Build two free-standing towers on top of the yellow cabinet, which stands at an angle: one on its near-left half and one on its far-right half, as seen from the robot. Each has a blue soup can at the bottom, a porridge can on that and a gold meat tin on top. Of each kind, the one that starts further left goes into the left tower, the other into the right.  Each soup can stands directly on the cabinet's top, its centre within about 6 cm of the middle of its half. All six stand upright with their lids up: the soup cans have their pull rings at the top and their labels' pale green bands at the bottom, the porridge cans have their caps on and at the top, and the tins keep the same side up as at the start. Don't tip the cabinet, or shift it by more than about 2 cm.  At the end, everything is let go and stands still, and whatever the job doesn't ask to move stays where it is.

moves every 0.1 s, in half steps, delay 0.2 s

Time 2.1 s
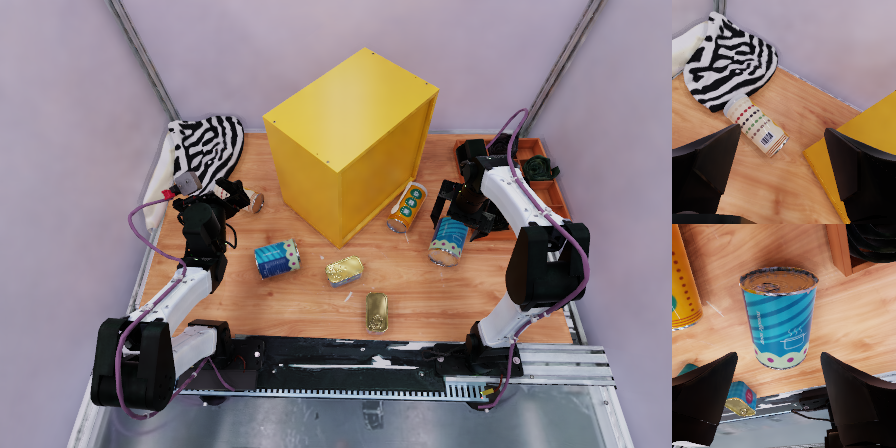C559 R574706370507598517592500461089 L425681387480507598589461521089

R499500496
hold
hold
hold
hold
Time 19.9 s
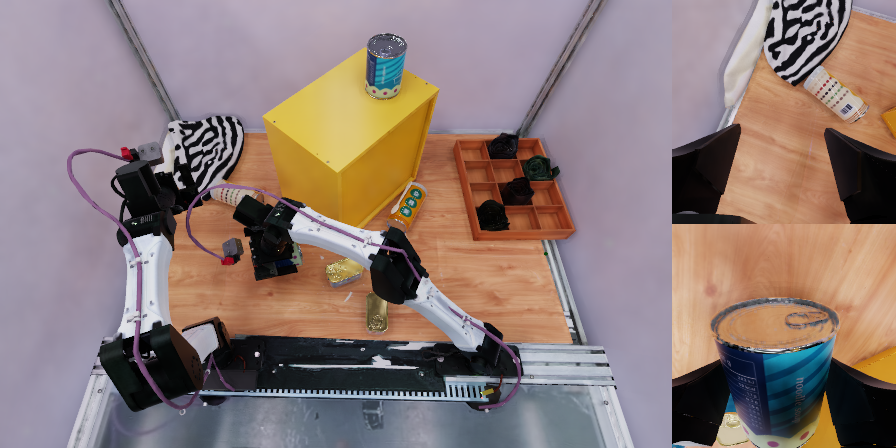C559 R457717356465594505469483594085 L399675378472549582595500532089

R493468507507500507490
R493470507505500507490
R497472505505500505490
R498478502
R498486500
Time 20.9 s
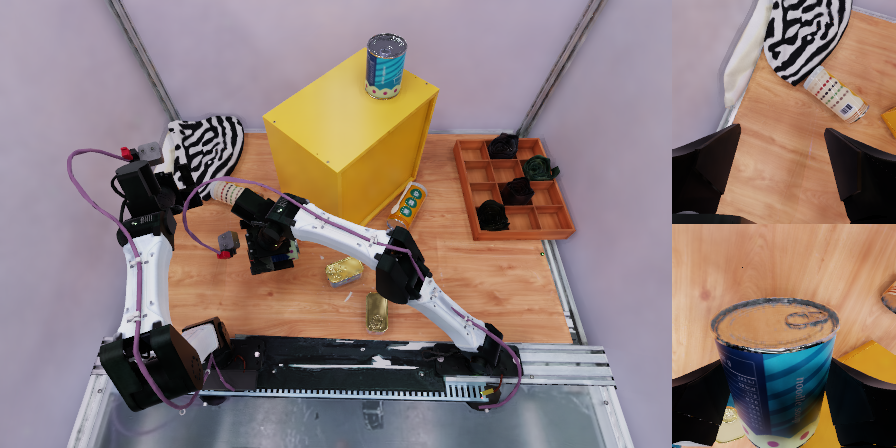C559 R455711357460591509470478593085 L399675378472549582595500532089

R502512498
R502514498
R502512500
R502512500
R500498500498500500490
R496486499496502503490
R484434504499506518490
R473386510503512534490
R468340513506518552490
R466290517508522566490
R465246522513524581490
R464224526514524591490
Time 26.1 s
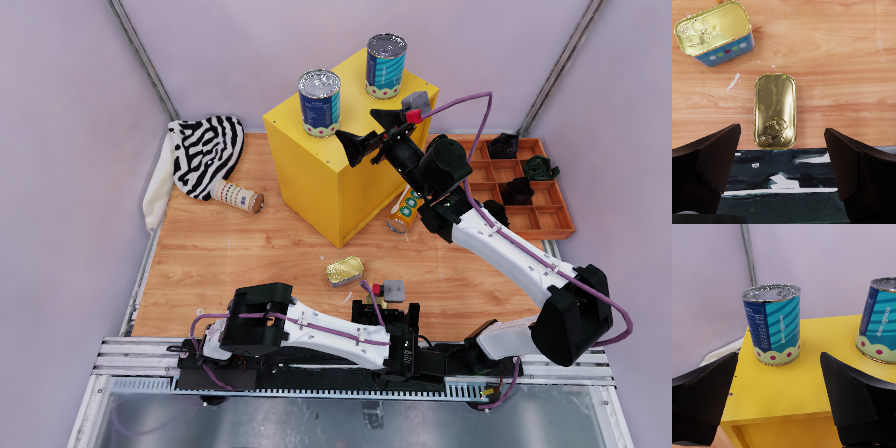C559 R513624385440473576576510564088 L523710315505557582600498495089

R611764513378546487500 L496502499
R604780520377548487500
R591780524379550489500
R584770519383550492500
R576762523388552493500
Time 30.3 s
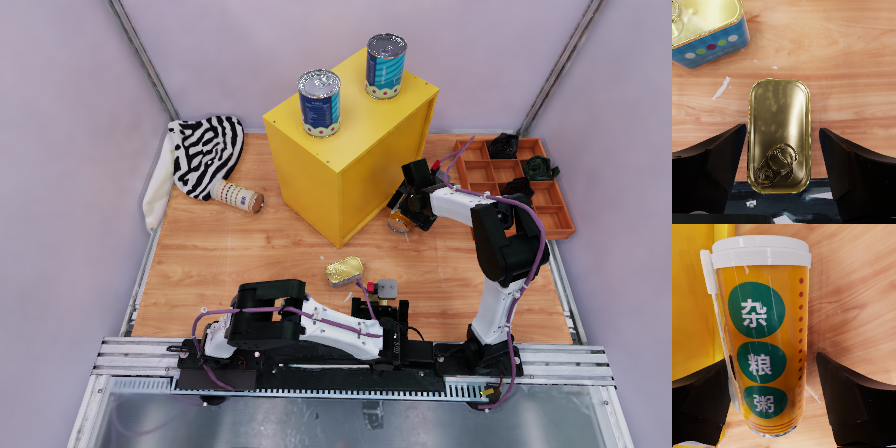C559 R549727396506584553583525450079 L522725321506558582600497495072

R495494507504498501469 L497506505501500504465
R496496503502498500473 L500498502500500500470
R498498498500498500480 L500496500500500500479
R499500496498498500482 L498496500500500500484
R494462515509500503482 L501472504504500499484
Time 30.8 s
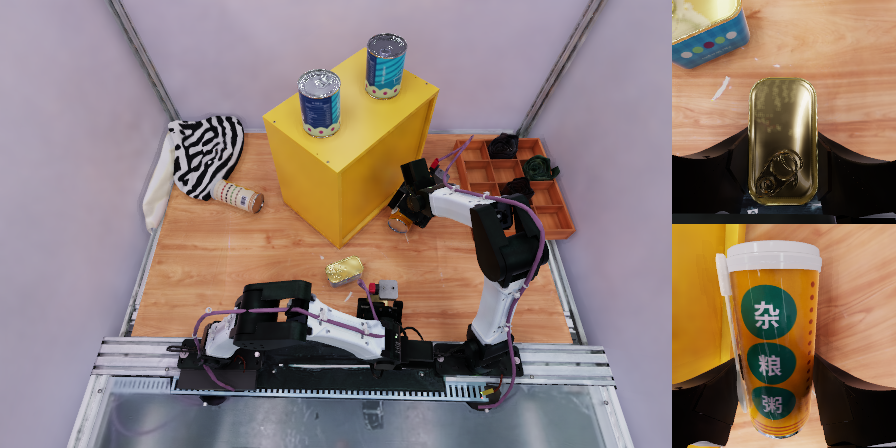C559 R548726397506583555583527451065 L522727322504558582600500495052

R489422532519500505482 L503448508506500497484
R492390530524500508490 L498412510
R496360527528502510490 L494376515504500499490
R514326512545504513490 L473334535501500496490
R529300502562506519490 L455304551499500492490
R548314470576510521490 L424302569497500494490
R558346444580512520490 L398316575496502501490
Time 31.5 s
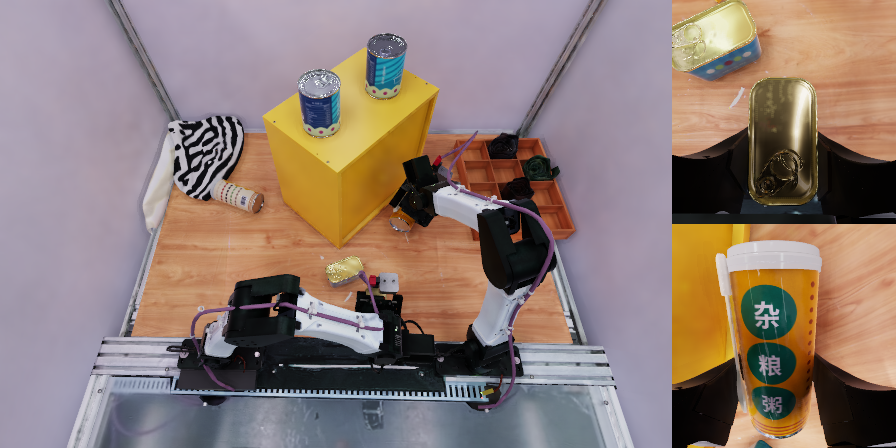C559 R548719395505582558582529452066 L519717324503558581600503495052

R557386435581512514490 L384340573495504507490
R543404439585510511490 L375360568494508511490
R506406448590504506490 L377366568494508511490
R472398452596496505490 L383366567493510509490
R423378459594486506490 L389364568495512507490
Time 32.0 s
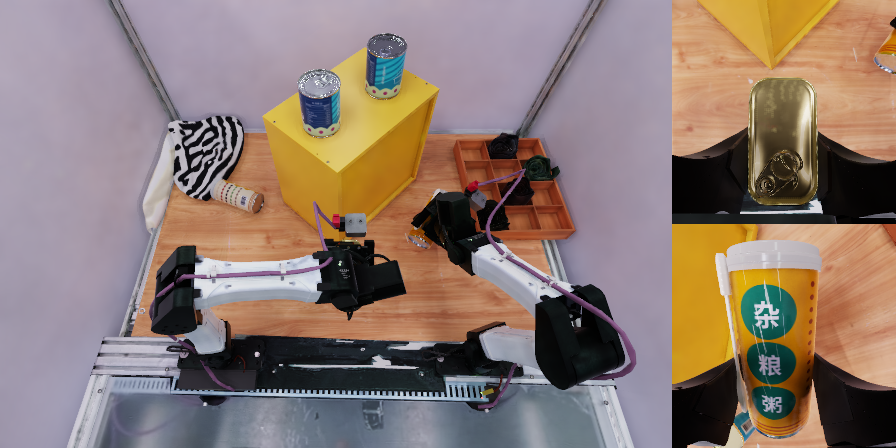C559 R559708375504561579579546461066 L502685340502561579600499498052

R397364463590484508490 L398354571496514501490
R383344466583486513490 L402348574499516496490
R378338458576488519490 L402346574503516495490
R383338449564492522490 L404350574505520495490
R384344441554494524490 L406356573508522497490
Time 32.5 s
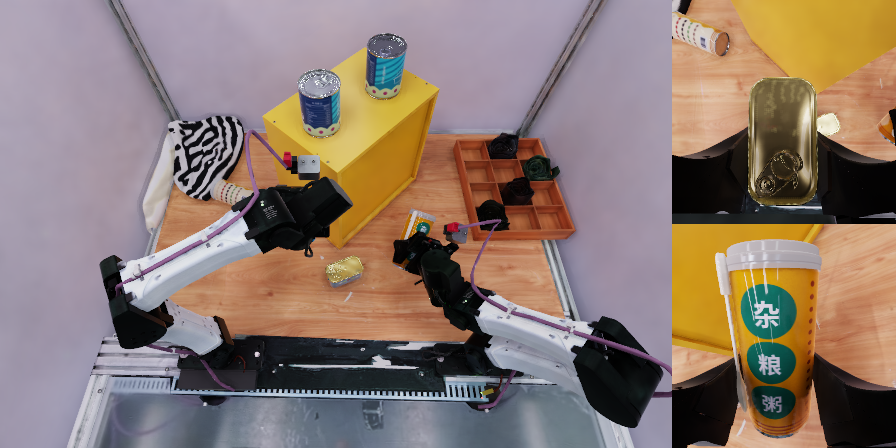C559 R538700357484525595588547502066 L476661359498565576600503500052

R381348438544494523490 L406362573510524496490
R371336439541494528490 L410366575512526496490
R357330455539492528490 L416378582514528496490
R351336467537492527490 L418386586516530496490
R346352500539494518490 L433408575519530493490
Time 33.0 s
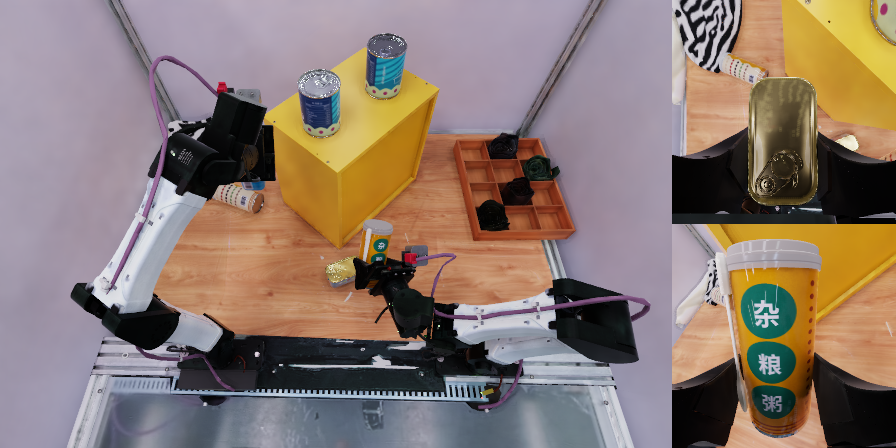C559 R514689343469506595588538527066 L454640373499564577600503500052

R343362520543494514490 L447422565521528493490
R344374551546494509490 L481452535519528493490
R345382569550492506490 L505464521519526493490
R353384594552492508490 L522466511519522493490
R359386607554492510490 L526460510521516493490
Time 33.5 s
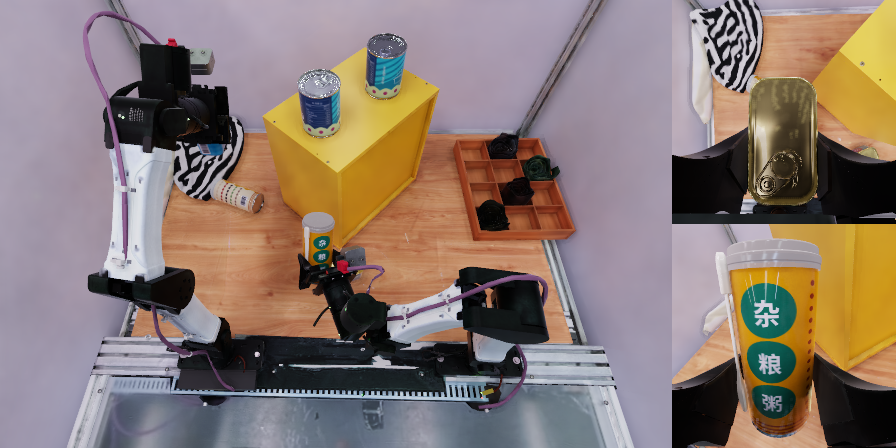C559 R483677344465490593590525536066 L436633386502565576600503495052

R366390612554490510490 L520442509527510492490
R370392613556488509490 L516438510529508491490
R379396610554486510490 L516438510529508491490
R387396607552486510490 L516440510529508489490
R405400594550484508490 L514442510527506492490
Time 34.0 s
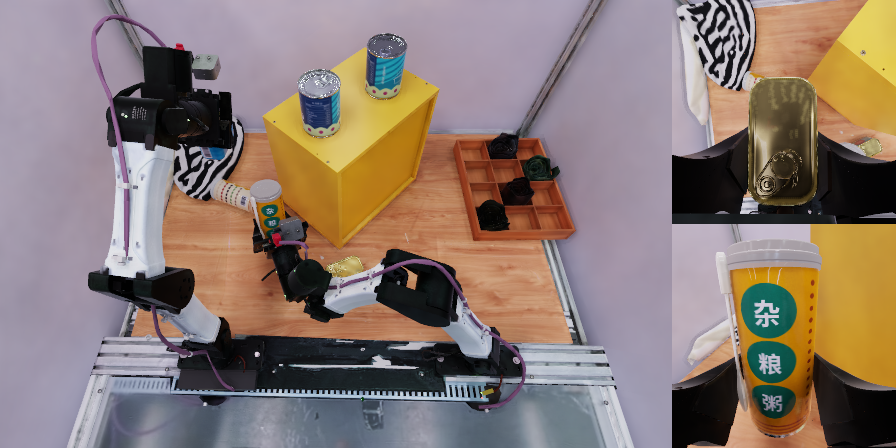C559 R454675369466471590592509538066 L437635386506567574599502489052

R416402582546484507490 L510452511523504492490
R438404556539484506490 L506468513516502496490
R453404538536486509490 L504484516510500498490
R474402514530486510490 L502494514
R486396500526486514490 L499500508
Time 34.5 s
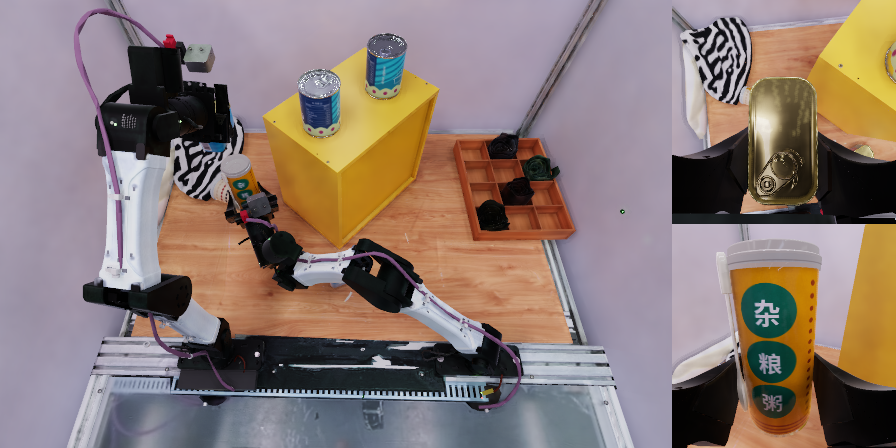C559 R440676385464461585592500539066 L439628386511558580599500486052

R495394495523486517490 L499504504
R501390496521488521490 L501506504
R503388495521488521490 L498506502
R503388495522488523490 L500506502
R505392495521490521490 L500506502
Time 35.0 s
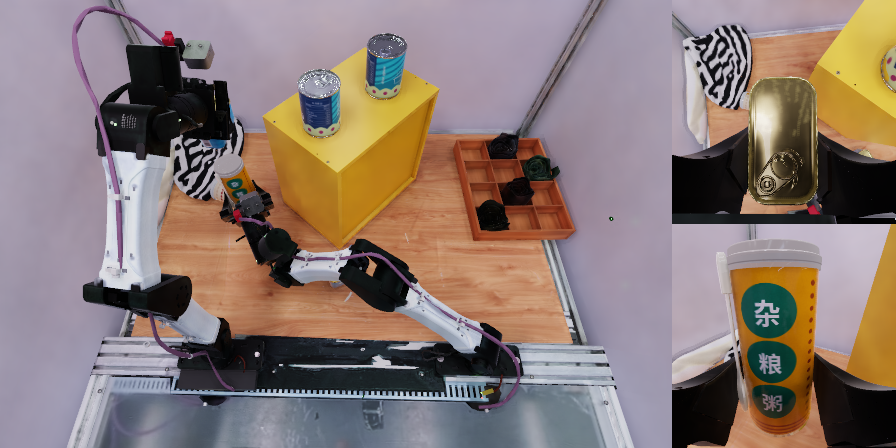C559 R437677387461461583591495541066 L439627387511556582599500486052

R507406495517492520490 L500506502
R509428493515494516490 L498506502
R507448491508496511490 L498504500
R505460491505498507490
R503468493
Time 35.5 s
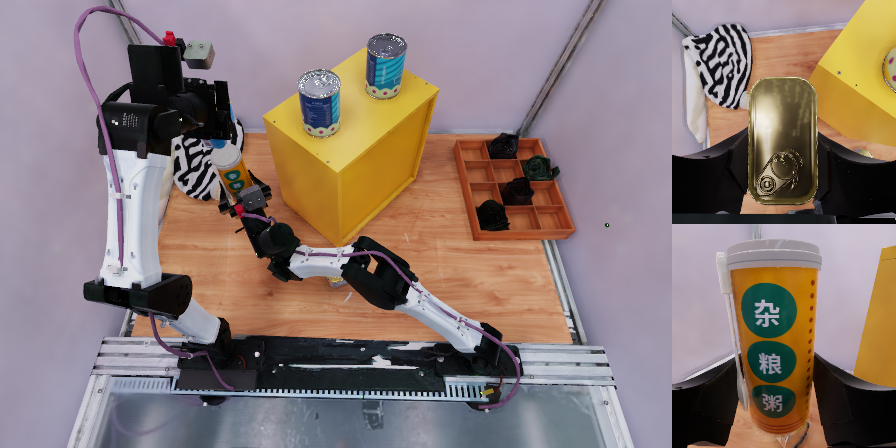C559 R437668387460451578589499545066 L439628388511557581599500487052

R503474495
R502486498
R500496498
R498508500
R496514501
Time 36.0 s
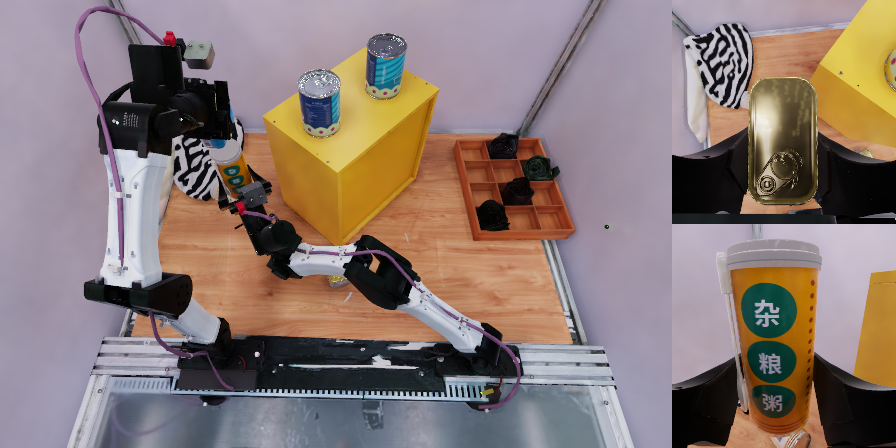C559 R437662386462448576589501545066 L439628388511557581599500487052

R496514501
R498514502
R498514502
R498514502
R498514502
R498514502
R499514504 L500504502502500498490
R498514502 L499508506504502497490
R498512502 L499526506
R498512502 L501538504502502498490
R498512502 L499530504
R500510502 L499512506510502496490
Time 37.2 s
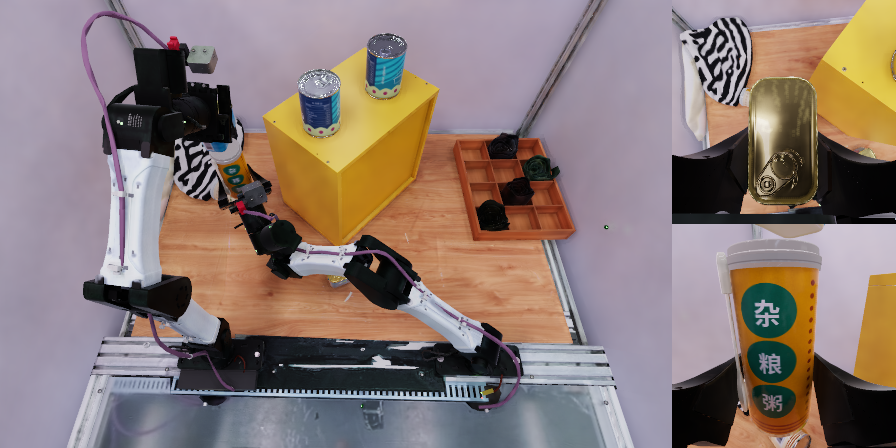C559 R437662386462448577589501545066 L439634388510561579599500487052

R498508500 L500500510512502496490
R500508500 L501502508512502496490
R500506500 L501508506510502496490
R500506500 L501514504508502497490
R500504498 L500518500502502498490
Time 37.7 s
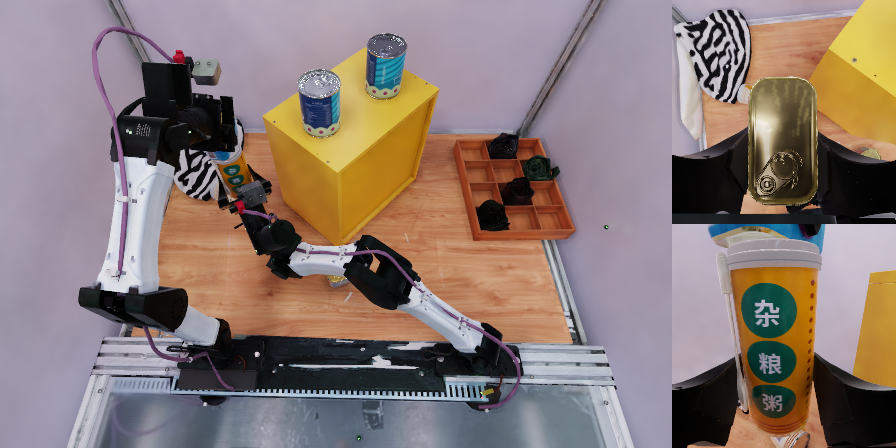C559 R437663387462449577590501545066 L439637388510559580599500487052

L502524498496502499490
L501530496490502500490
L501536494488502500490
L501536494488502500538
L501534492486502500538
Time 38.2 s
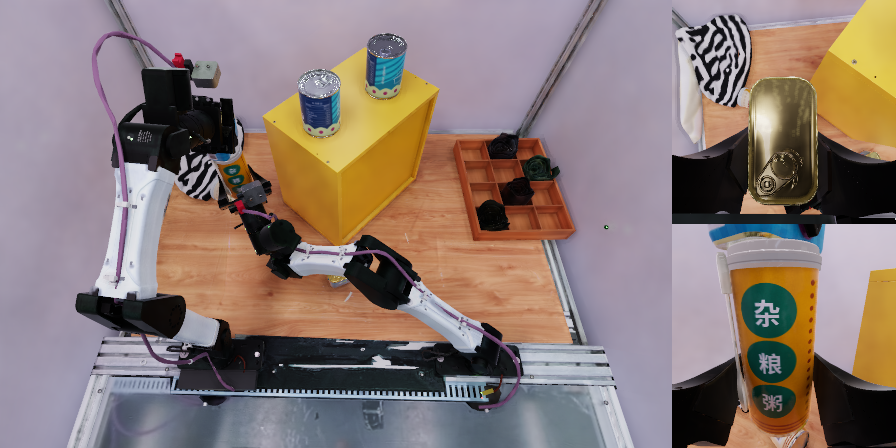C559 R437663387462450578590500544066 L439637388510557581599500487052

L501532492488502500533
L501532492488502500500
R500494498 L501532492486502500500
R500496498 L500532490486502500500
R500494498 L499518482486502500500
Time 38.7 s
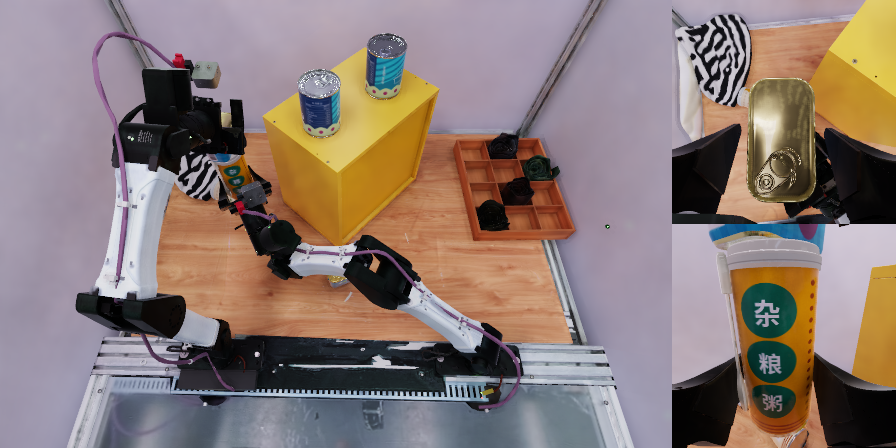C559 R437664387461450578590500544066 L439638388510558581599500487088

R500494498 L498502474486502500500
R500494498 L497480466488502500500
R500496500 L496458462494502499500
R500496500 L493440457
L494436450
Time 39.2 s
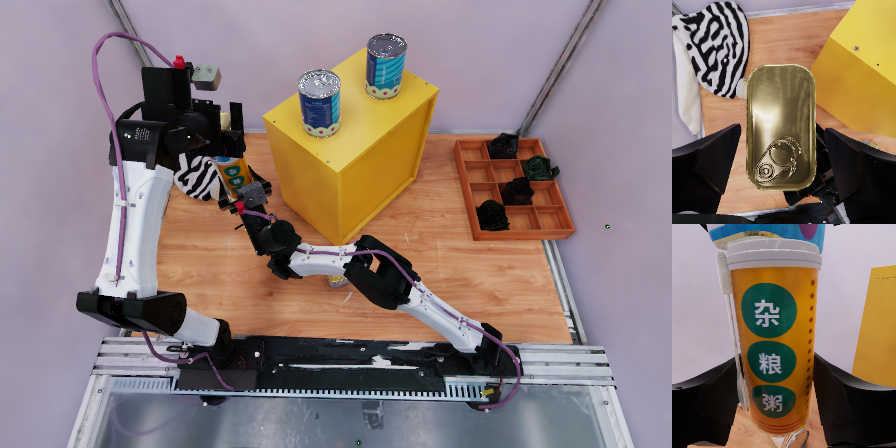C559 R438664387462450578590500544066 L438637385510562578599500487088

L491440455496500501500
L489452457496498501500
L469474454496488501500
L448482453498480500500
R498496500 L410496439502462500500
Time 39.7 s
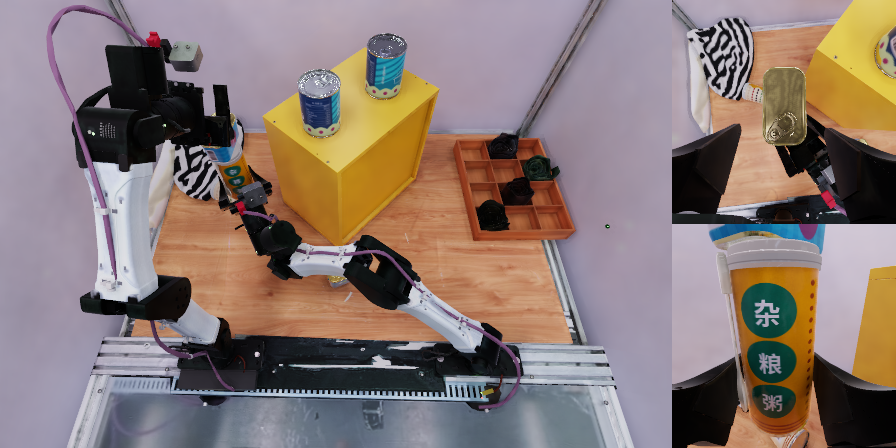C559 R438664387462449577589500545066 L437622378511557581599499487088

R500496500 L383498423510450498500
R500496500 L369510411516442501500
R500496500 L370506417523442505500
R502480500 L395502448523454506500
R504466501 L415500477519466507500
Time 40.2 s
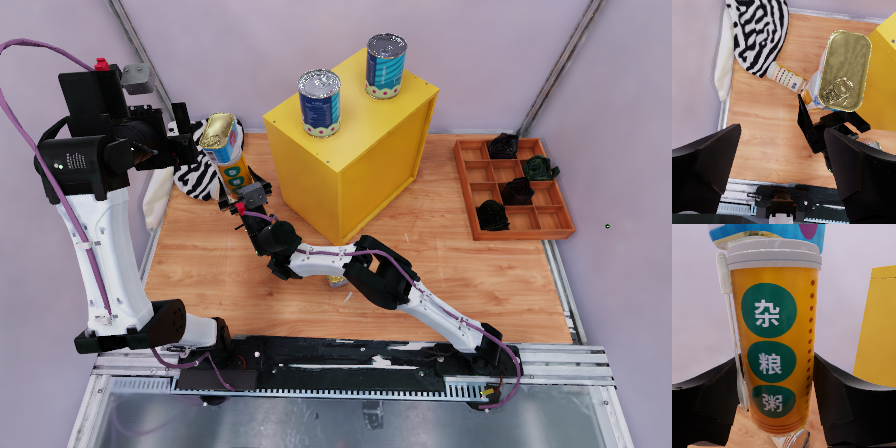C559 R437664387461449577589500545066 L419625364490559580599499513088

R509434503 L450498506513482506500
R513404504 L474496518507494505500
R523354503500500500490 L491490520507500505500
R537300502 L494488515507502503500
R557242499506500511490 L496490513505502503500
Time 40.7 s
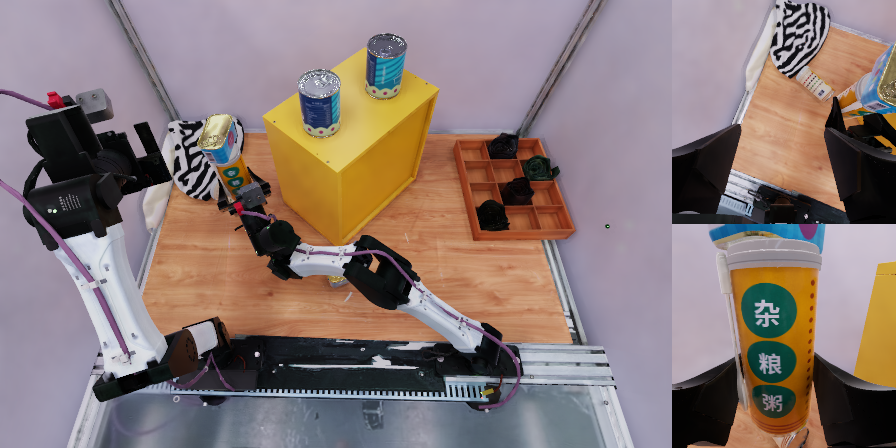C559 R436666387459452578589497545066 L406627357473553581595499532088

R577202498509500519490 L496492513
R593194500510502523490 L496494511
R601212500507502519490 L497496509
R608246505502500514490 L499496504
R606284508499500506490
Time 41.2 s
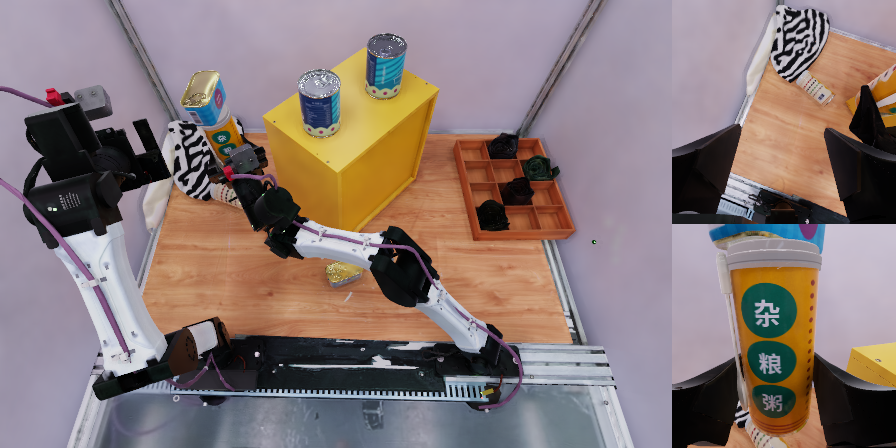C559 R442629388459450576589496545066 L406626359473551582595500532088

R614318519
R621338526
R637360537494500499490
R653370545494502501490
R668388553497504505490
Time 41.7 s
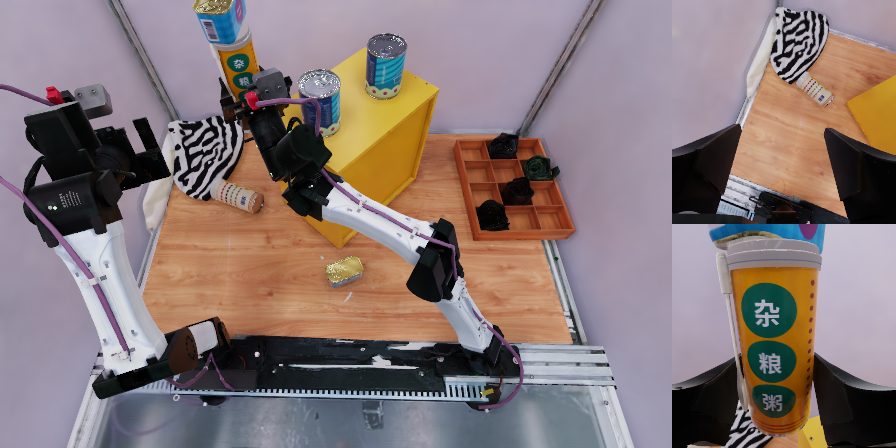C559 R459596394461447576589498545066 L405626359473550582595500531088

R677398557497506507490
R681418557499506508490
R681432557502504510490
R674454554504504510490
R666474555503502508490
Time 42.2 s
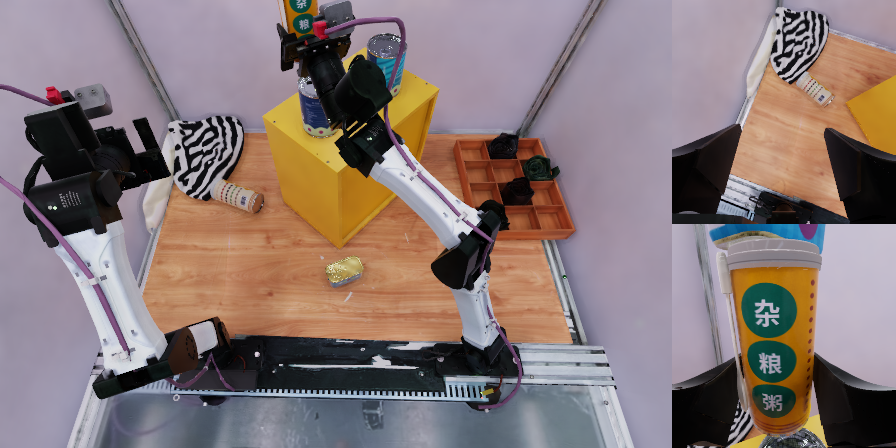C559 R489584412465449578592497539066 L405626359473550582595500531088

R649502560501502506490
R635518562499500508490
R606524556501500508490
R582518548502500510490
R551494530508500513490
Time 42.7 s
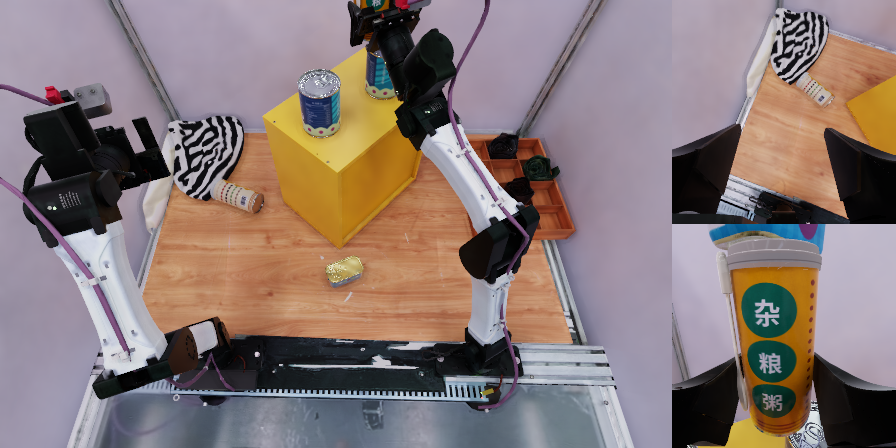C559 R517591430466453582593496536066 L405625359473550582595500531088

R526484524510500515490
R506486515510500513490
R504486510508502511490
R514480502506504513490
R521468495508508515490
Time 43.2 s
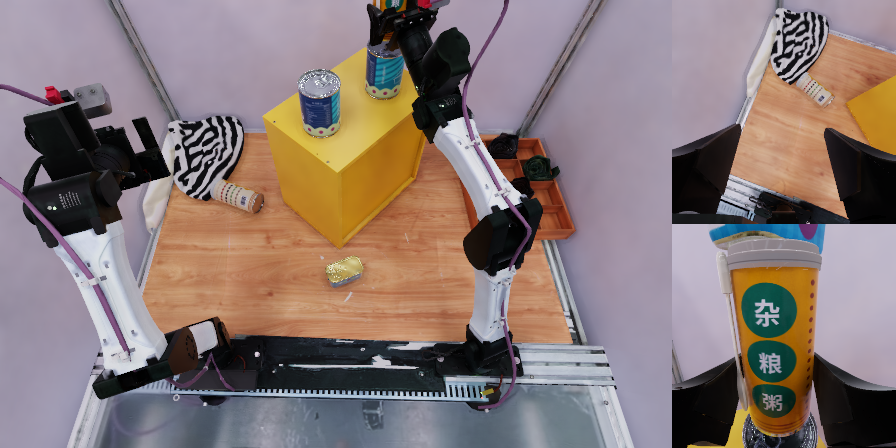C559 R522594436464453581592496539066 L405625359473550582595500531088

R525460490508508515490
R525460490508510515490
R527462492508510515490
R525466492508510513490
R521476495505508509490
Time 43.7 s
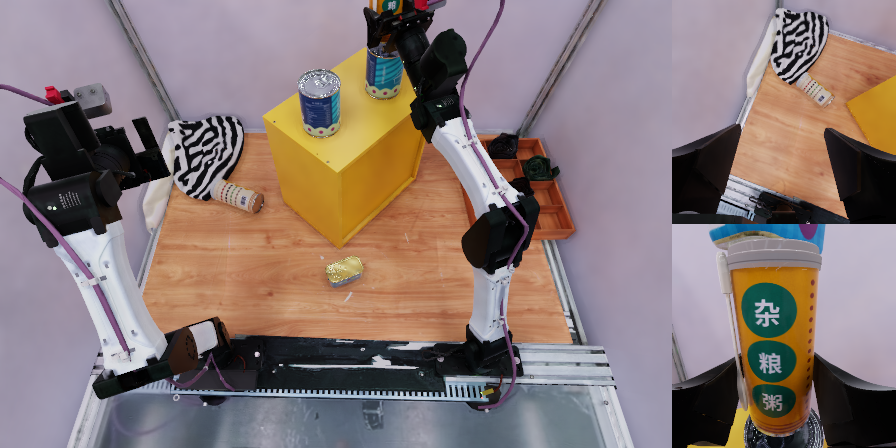C559 R521595436463453580592496540066 L405625359473550582595500531088

R514488498503506506490
R506496499
hold
R498504498
R496504499
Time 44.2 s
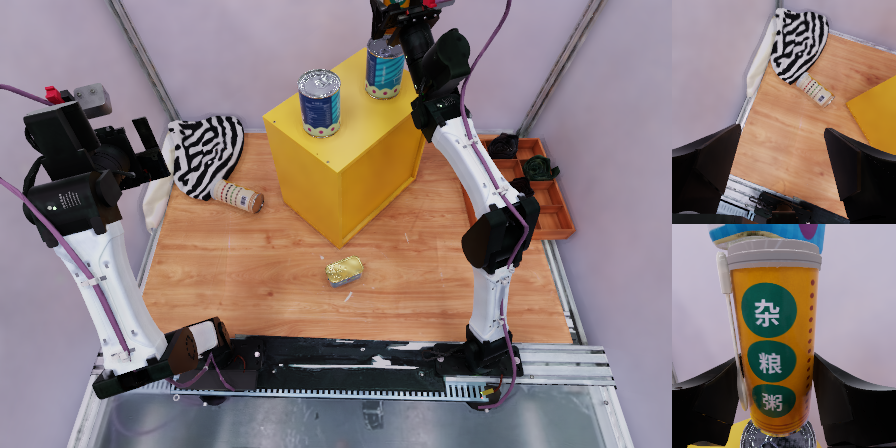C559 R524591436470447580593500536066 L405625359473550582595500531088

R496504499
R496504499
R498504498
R498504498
R498504498
R496504499
R497512494 L500514512497492494500
R496518490499496496490 L499530522493486491500
R498532490 L506564550483476482500
R500536490500498498490 L511594573474468476500
R502526488 L515628595467458471500
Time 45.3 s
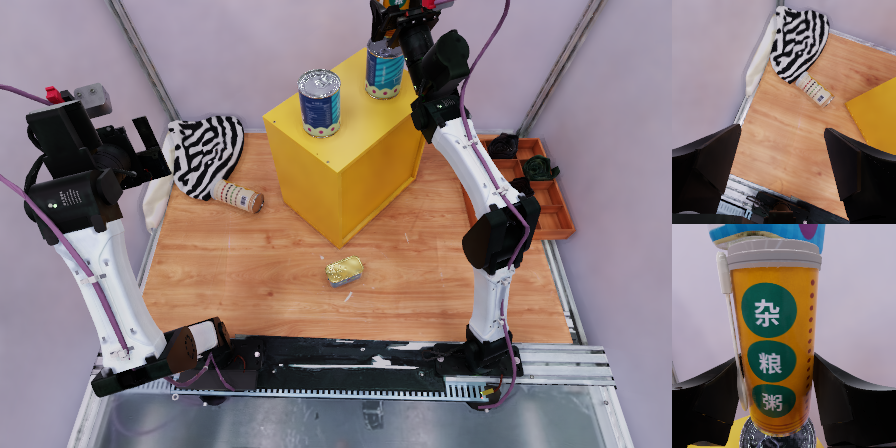C559 R524594436468450581593500536066 L406627361472552580594497534088

R506512485509500503490 L514646603463450469500
R509502480511500504490 L516650603465444471500
R508510485507500503490 L520644600469440472500
R499548504493500497490 L523644594472440476500
R490586526478500491490 L526644591474440478500
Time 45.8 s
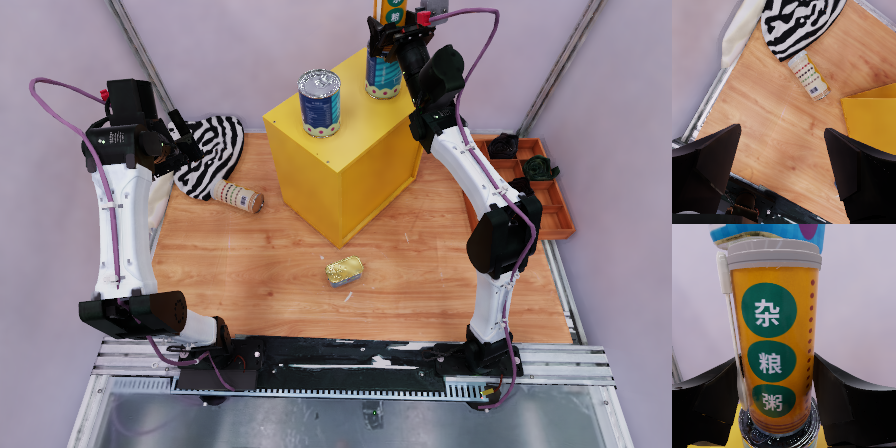C559 R524600435468450580593499537066 L411653381469576557583492555088

R484622541468500487490 L530640586477442479500
R478660554455500481490 L531632584479444481500
R478666556453500481523 L532632578481446483500
R477672558450500479523 L533636572479448485500
R477668558450500479521 L531636556482454489500
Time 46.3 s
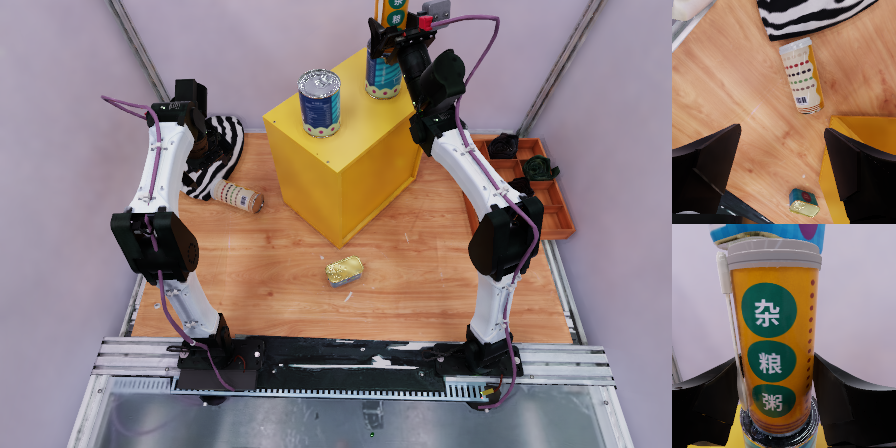C559 R524600435468449580593499537066 L417682400469589532561493579088

R477666558450500479500 L529632546482460491500
R483664545451500481500 L523606521487472494500
R488662530453500481500 L518576513493482497500
R496662511453500481500 L517540503500490498500
R502654498455500481500 L514520496
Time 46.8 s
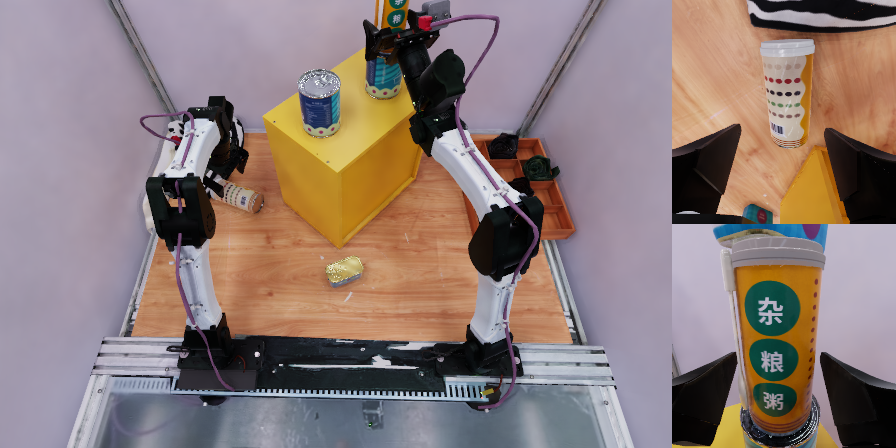C559 R524601434467450580593499537088 L420705409469594515543500590088

R506648477456498480500 L512518488
R508648462458496480500 L512514486494500503500
R502678449451482469500 L512514484494500503500
R495702440445470460500 L512514484492500503500
R487742431437452449500 L510512484494500503500
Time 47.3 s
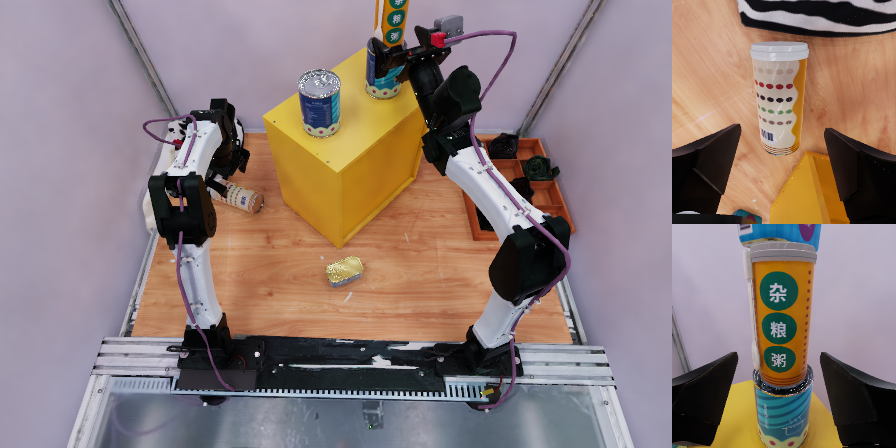C559 R529603419465453581592498539088 L421708411470594516539497592088

R484778424428442442500 L504504489
R481804416424434439500 L496502490
R477814406419430438500 L493496495
R476812396418426440500 L494492499
R478806386418424444500 L494492499
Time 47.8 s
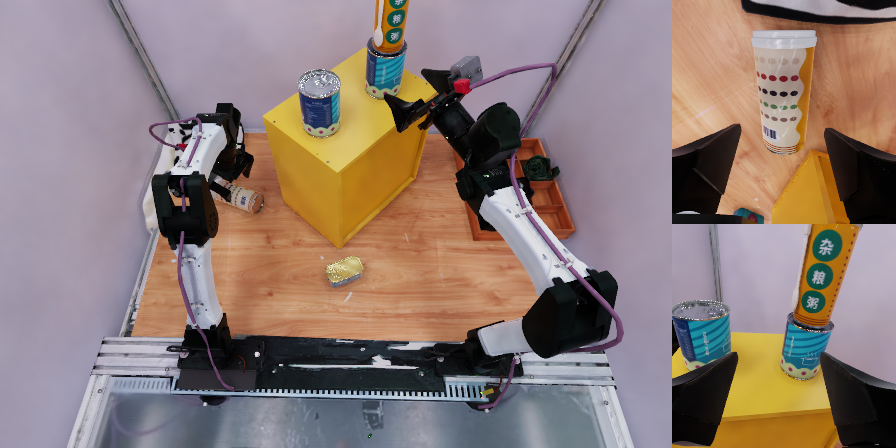C559 R531616398437469571578483561088 L423710409470595514540499592088

R475802378419420448500 L494492499
R476798372420420452500 L496492499
R472790373423420457500 L498492498
R471780369423422463500 L498494498
R472766373429428471500 L498494500
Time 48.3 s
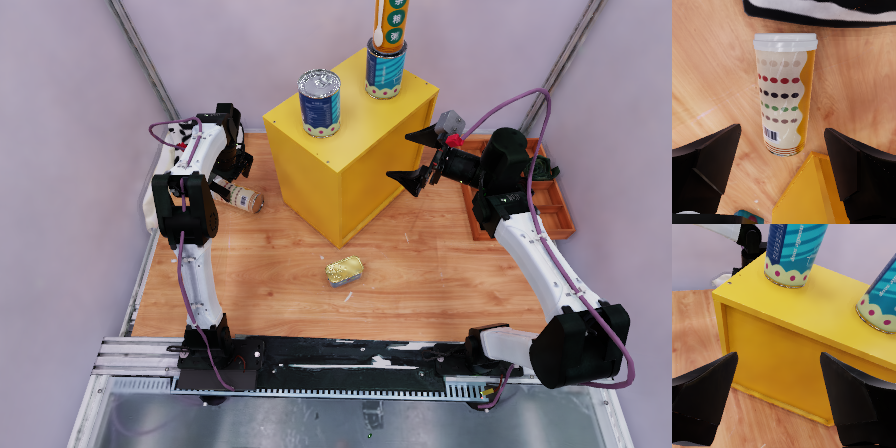C559 R528644378409501542540476588088 L422710409469594513540500592088

R468758375431432474500 L498494500
R465748380435436476500 L500494500
R461730379442436479500 L500494500
R453716390446438480500 L500494500
R446700401449440482500 L500494500
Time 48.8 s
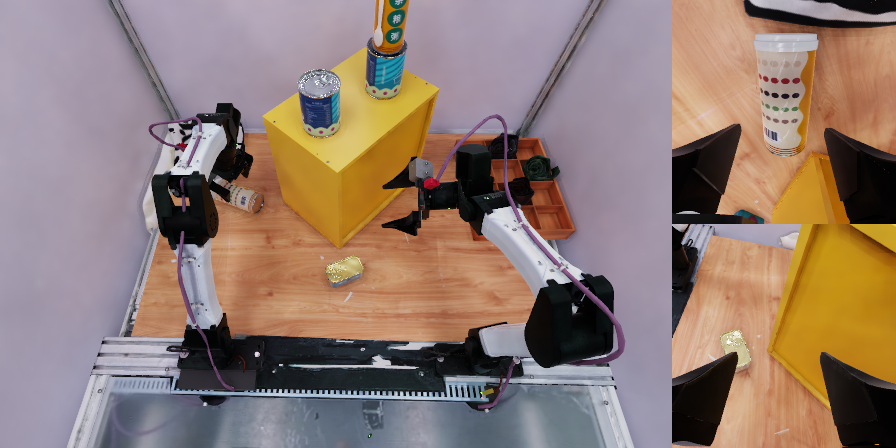C559 R520675364402521502498479598088 L422710409469594513540500592088

R438682416453446485500 L500494502
R435670423457452486500 L500496502
R458642424456466489500
R478616424456478489500
R501584431456490489500
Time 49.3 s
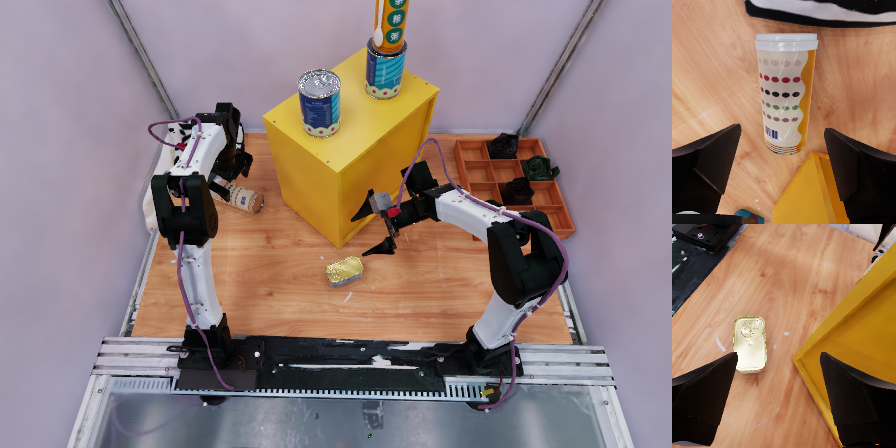C559 R505700359408527472466481592088 L422709408469594514540500592088

R512568435456494489500
R518570430451494485500
R519570430451494485500
R519570430451494485500
R519570430451494485500
R520568432451496485500
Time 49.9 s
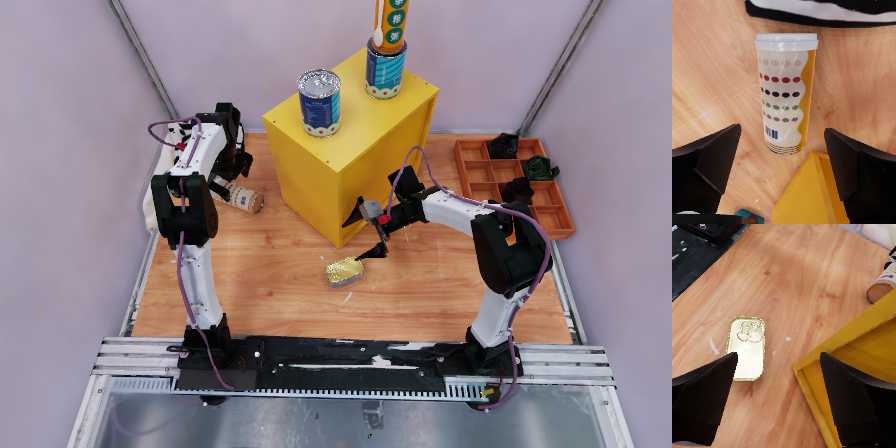C559 R503702359408527470464478591087 L422709408469594514540500592088

R519558438455496485500
R517536453464498487500
R513514468474500490500
R512502476481500493500
R509500482485500492500
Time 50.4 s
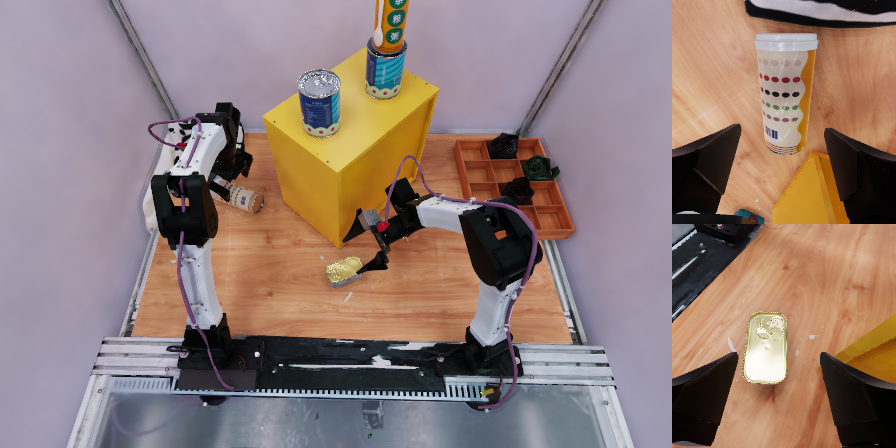C559 R504710353410525464461492592087 L422709409469594514540500592088

R508500485489502494500
R505500493493502495500
hold
R500496502
R500496502
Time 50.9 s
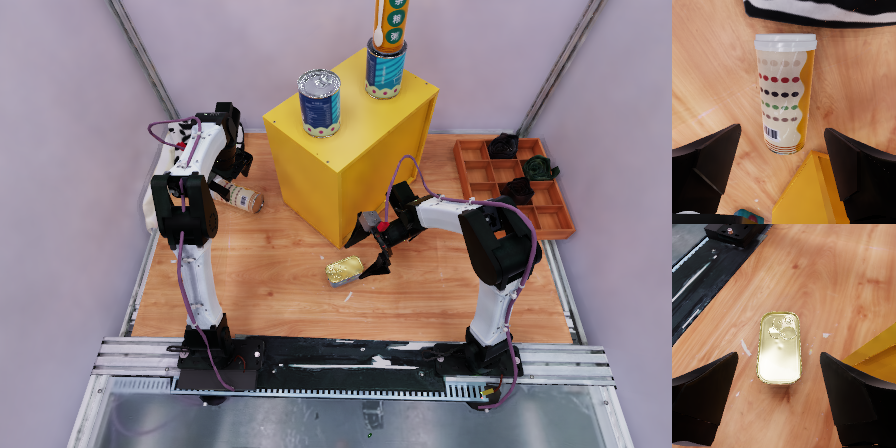C559 R506711350411525463461500592087 L422709409469594514540500592088

R500496502
R500496502
R501496504
R501496504
R501498504
